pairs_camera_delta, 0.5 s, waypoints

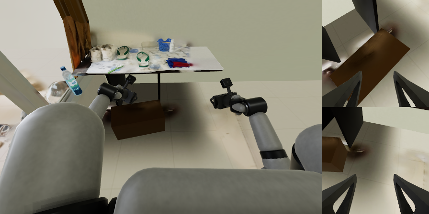R 314 -45 688, -16 -16 97, 97 -23 12, 65. L -171 -63 744, 30 6 95, 84 45 -29, 54. Base. Camera 482, 0 -69 -72

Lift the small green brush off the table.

R: position x=-23 y=-54 z=-72 rotation rx=+2.8 ry=-10.2 rz=-3.3 grip=+1 | L: position x=+21 y=-78 z=-51 rotation rx=-3.6 ry=+14.4 rz=+10.6 grip=+1
